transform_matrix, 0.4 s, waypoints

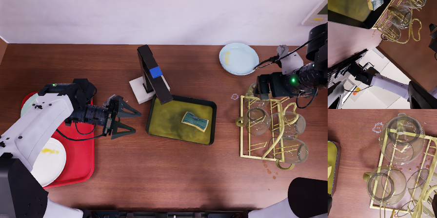R 395 -327 228, 21 1 -98, 7 -100 1, 95. L 306 96 177, -8 -93 -36, 53 -34 78, 65. Camera 149 -1 707, 36 1 -93, 2 -100 0
right matrix: 0.976 0.069 0.205 0.395 0.069 -0.998 0.005 -0.327 0.205 0.009 -0.979 0.228; gripper: 0.095
left matrix: 0.845 0.529 -0.078 0.306 0.128 -0.342 -0.931 0.096 -0.519 0.777 -0.357 0.177; gripper: 0.065

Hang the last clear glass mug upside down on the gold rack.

done
